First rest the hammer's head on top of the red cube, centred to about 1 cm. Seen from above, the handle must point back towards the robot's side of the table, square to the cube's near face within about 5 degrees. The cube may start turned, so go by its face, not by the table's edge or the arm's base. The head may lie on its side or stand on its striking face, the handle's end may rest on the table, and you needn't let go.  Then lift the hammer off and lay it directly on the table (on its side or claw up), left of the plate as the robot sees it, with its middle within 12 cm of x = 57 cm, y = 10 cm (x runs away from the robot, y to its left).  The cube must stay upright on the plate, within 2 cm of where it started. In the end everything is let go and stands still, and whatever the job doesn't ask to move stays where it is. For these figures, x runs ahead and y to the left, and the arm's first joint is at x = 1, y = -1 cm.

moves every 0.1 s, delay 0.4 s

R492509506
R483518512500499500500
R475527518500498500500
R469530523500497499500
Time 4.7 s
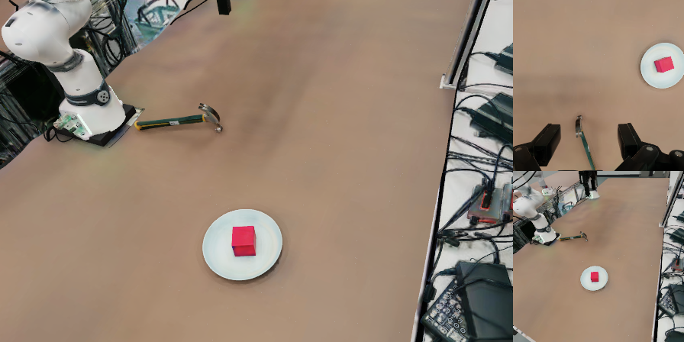C548 R481581428499600500464499407062e370519471

R465530526499496498500
R463530528499495497500
R463530527499495497500
R463531527499495497500
R472523520499495497500
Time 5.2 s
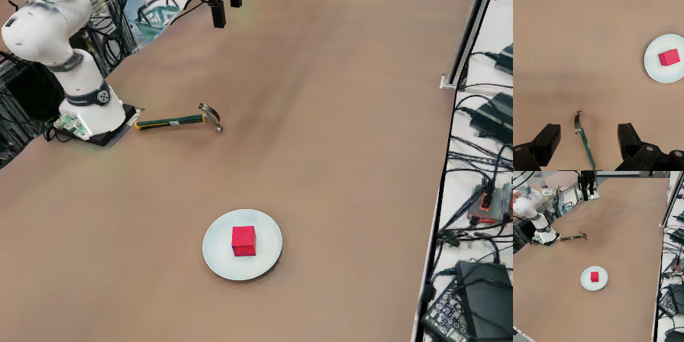C548 R475591431496600501465499406062e366518472

R473524520499495497500
R473525520499495497500
R471530522499494497500
R477523519499495497500
R476524520500495497500
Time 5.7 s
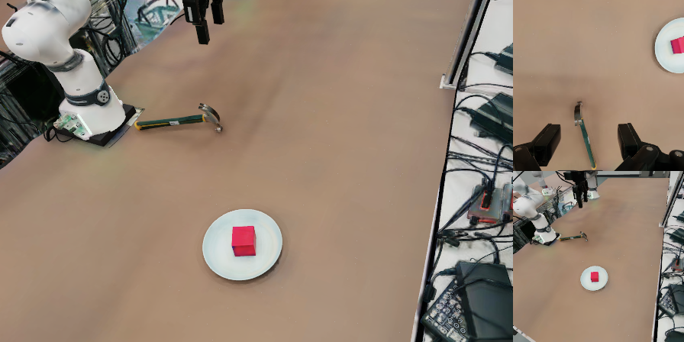C548 R464602439496600500469499405062e354518477

R476526520500495497500
R474530522500494496500
R479523519500495496500
R478525520500495496500
R478527520500495496500
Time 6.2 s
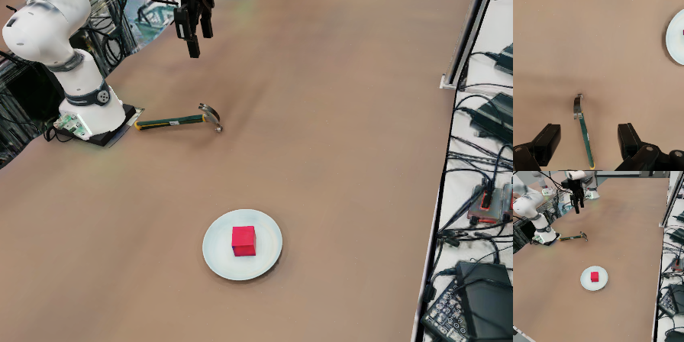C548 R456613444496600500473499404062e346518479

R476531522500495497500
R481525519500496497500
R481527519500496497500
R482529519500495496500
R480533520501495496500
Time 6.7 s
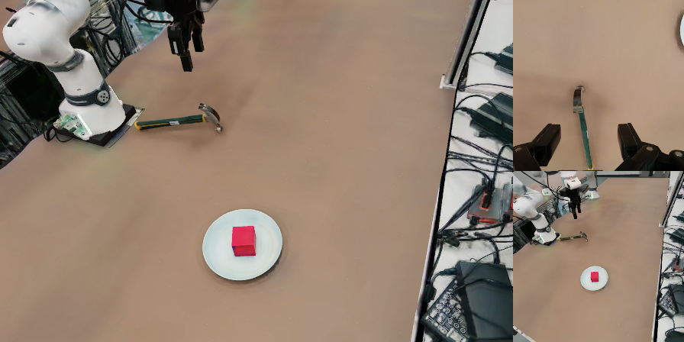C548 R448625449497600500478499402062e340520481

R484526518501496496500
R485528517501496497500
R487530517501496496500
R486535518501496497500
R489528516501497497500
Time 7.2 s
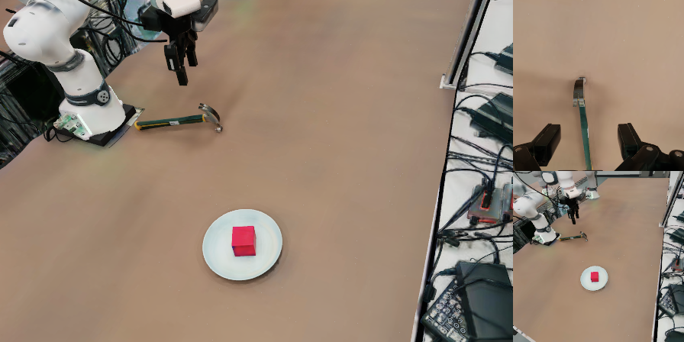C548 R441639454497600499482499402062e337520482

R491528514501497497500
R496525512501498498500
R498525510501498498500
R499524510
R500520509
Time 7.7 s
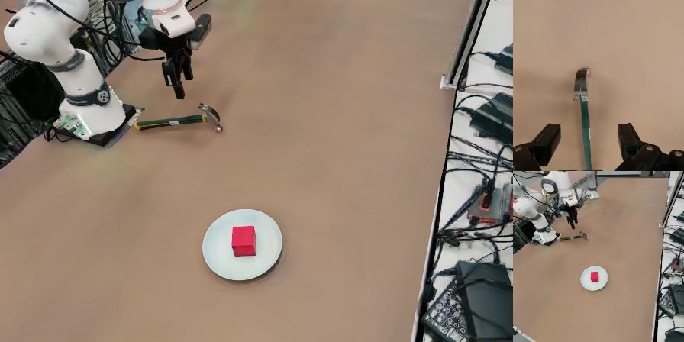C548 R436650458499600499485499401062e337520481

R501517509
R502514508
R503513508
R503512508
R503512508
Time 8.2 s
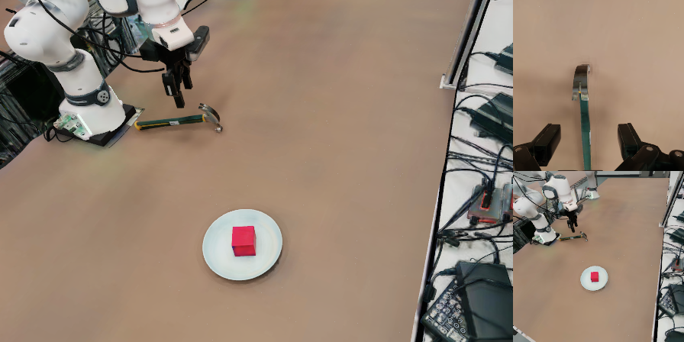C548 R434657458499600499486499401062e340520481

R503512508
R502509508
R502507508
R503504507
R503502507
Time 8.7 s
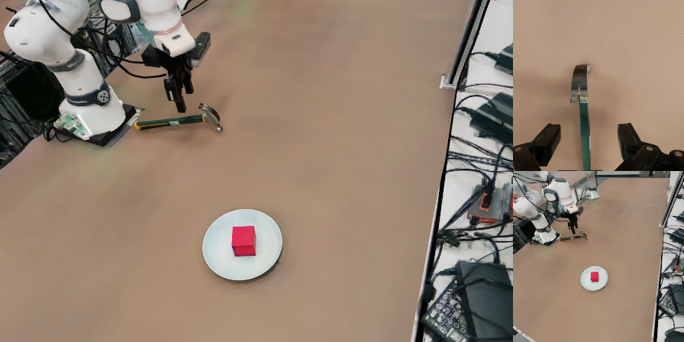C548 R434661459499600499486499401062e344519480

R503501507
R503501507
R502501506
R501502504
R500501502
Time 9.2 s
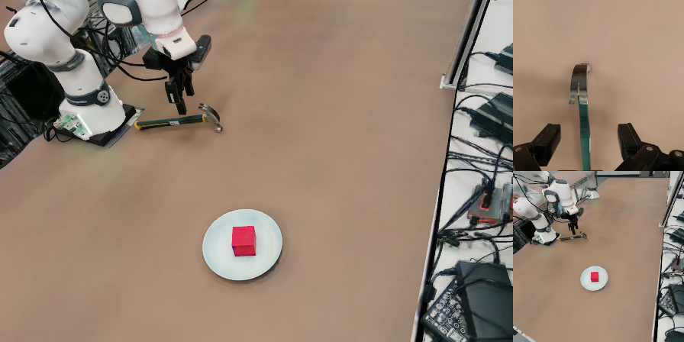C548 R434662459499600499486499401062e346519479

hold
hold
hold
hold
R499512503
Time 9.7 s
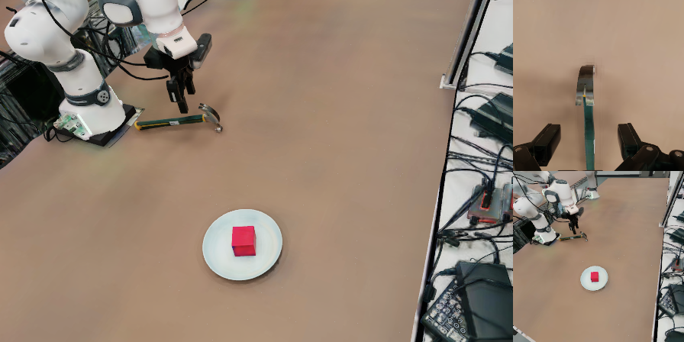C548 R435663461500600500487500401062e346518479

R498524506
R497524506
R497528505500500501475
R498527503500500501475
R500526502500501501475
R500524502500501501486
R500520502
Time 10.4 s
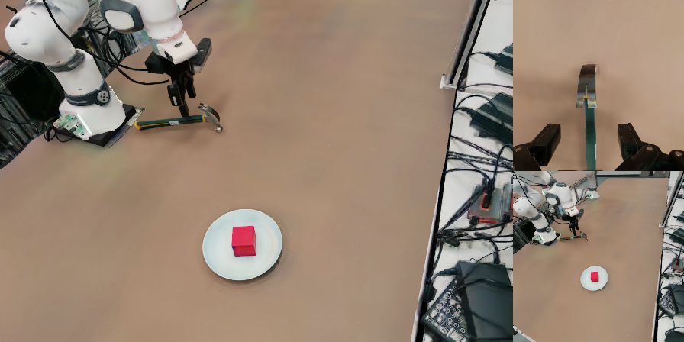C548 R434669462501600500487500401057e353518478

R500516502
R501513502
R502510502
R502510502
R502510502
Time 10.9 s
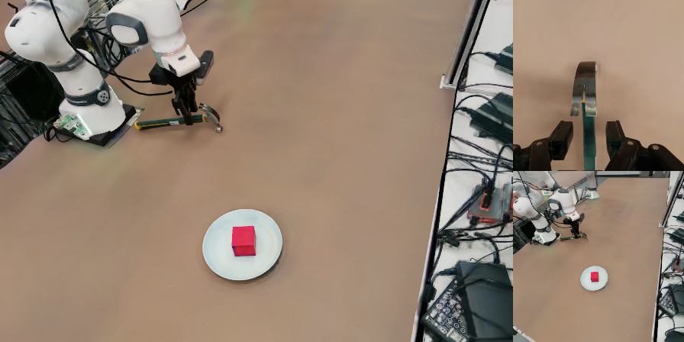C548 R433677462500600500487500401037e363518476

R502508502
R502506502
R503503502
R504501501
R504499501
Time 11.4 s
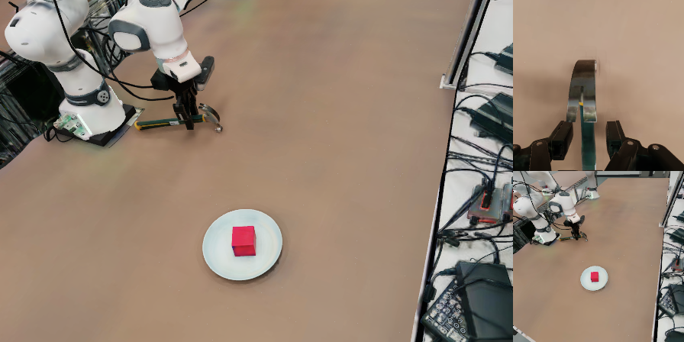C548 R433681462500600500487500401037e368518474

R504499501
R503499501
R502500501500500501463
R500500501500500501463
R499501501500501501463
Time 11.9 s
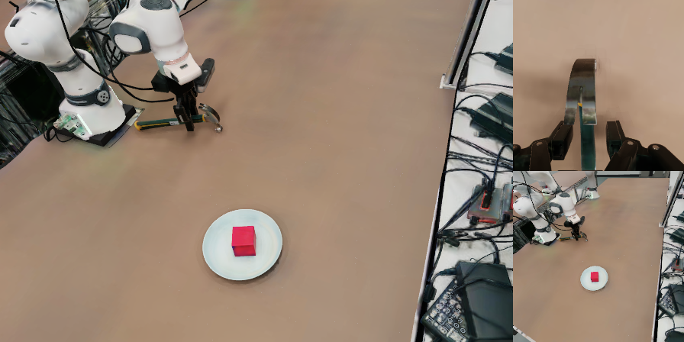C548 R434681462501600500487500401037e370518474

R499501501500501501474
R498500501500501501485
R498500500500500501485
R498500500500500501485
hold
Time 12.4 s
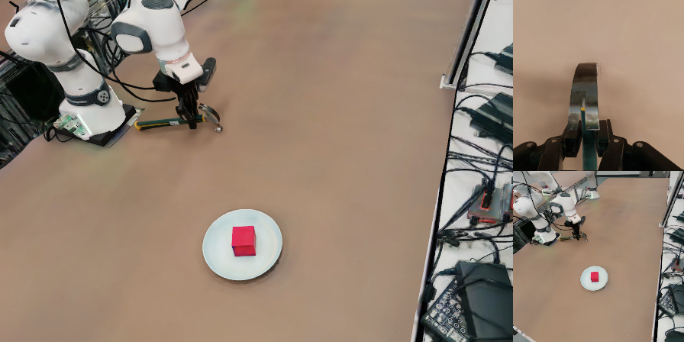C548 R434681462501600500487500401015e370518474

hold
hold
hold
hold
hold
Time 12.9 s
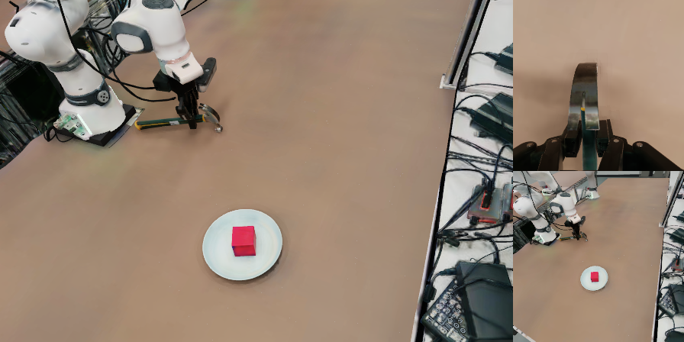C548 R434681462500600500486500401015e370518474

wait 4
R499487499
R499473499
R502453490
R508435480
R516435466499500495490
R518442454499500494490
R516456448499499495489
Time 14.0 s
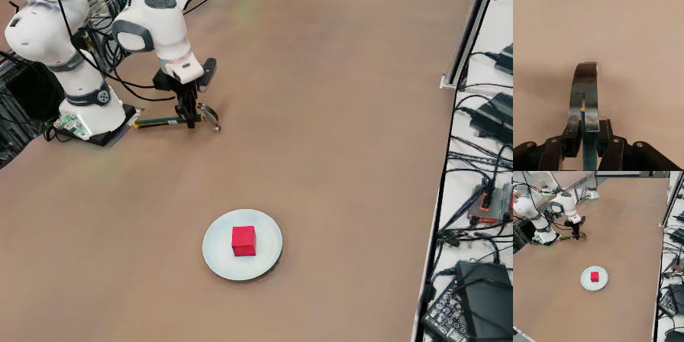C548 R432679463495600501487500401015e366518475

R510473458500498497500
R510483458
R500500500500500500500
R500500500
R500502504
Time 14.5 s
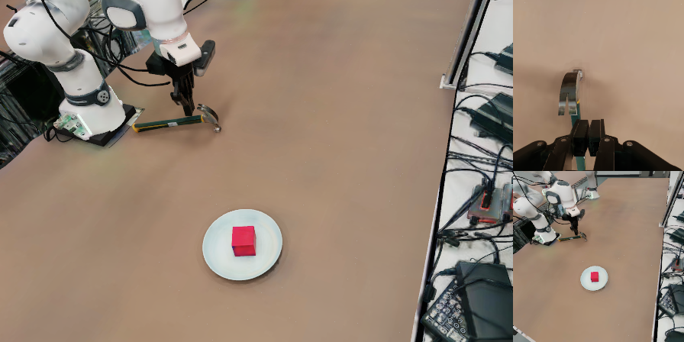C548 R436662451497600500487500401000e351518477

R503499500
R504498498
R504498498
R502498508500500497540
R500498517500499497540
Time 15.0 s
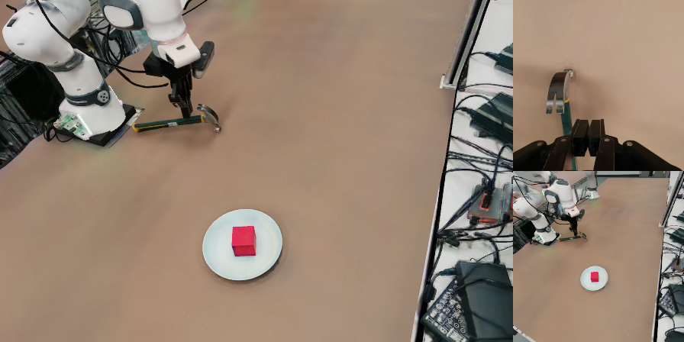C548 R435661450495600500487500401000e351518477

R499498526500499496540
R497497532500499495540
R498501531500499493540
R499505527500499492534
R500513518501500492524
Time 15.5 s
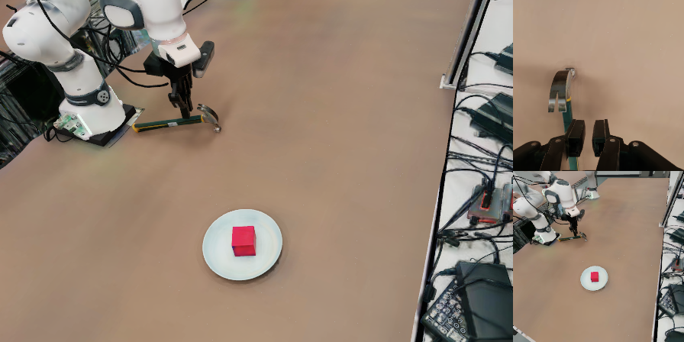C548 R435662452494600500489499401019e350518478

R501520511501501493515
R503525506501501494505
R505529504501502495500
R506524504501502497500
R507522504502502498475
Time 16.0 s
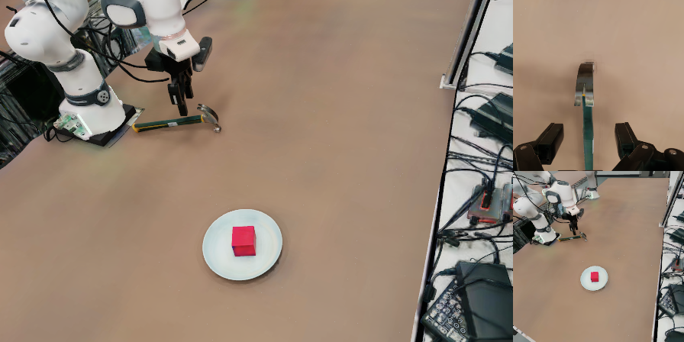C548 R433666460498600499491499400062e351518478

R508519503502501498475
R509517502501501497475
R510514502501501497487
R510510501501501497500
R510508501501501497500
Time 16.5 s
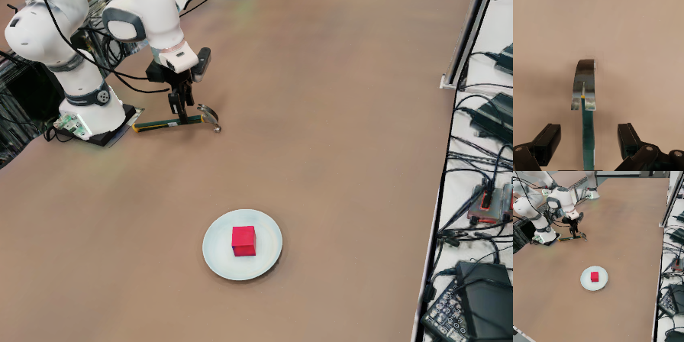C548 R432674461499600499491499400051e358518476

R510508501501501497500
R510508501501501497500
R510509501501501497500
R510508501501501497500
R510505501501501497500
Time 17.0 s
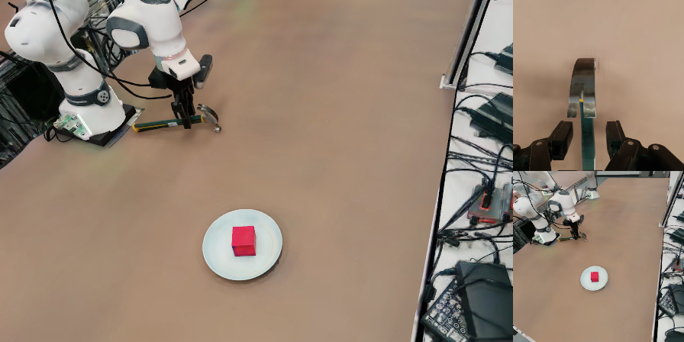C548 R432679461499600499491499400037e365518475

R510503500501501497500
R510501500501501496500
R510500500500501496500
R509499500500500496500
R506500499
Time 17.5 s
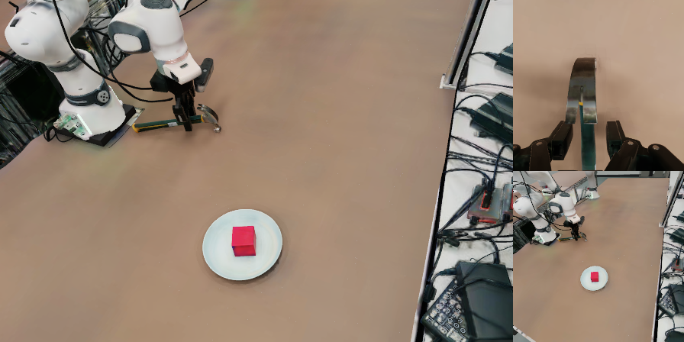C548 R432681462498600500491499400037e369518474

R503500500500500499462
R501500500500500499462
R501500500500500500462
R500500500500499500474
R499499500500499500485
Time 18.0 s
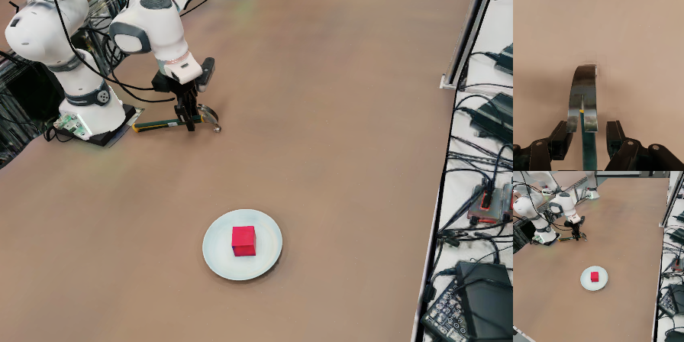C548 R434681461501600500490500401032e370518474

R499497500500499500485e495499501
R499497500500499500485
R499497500
R499497500
R499497500
R499497500
R499497500
R499497500
R498497500
R498497500
R498497500
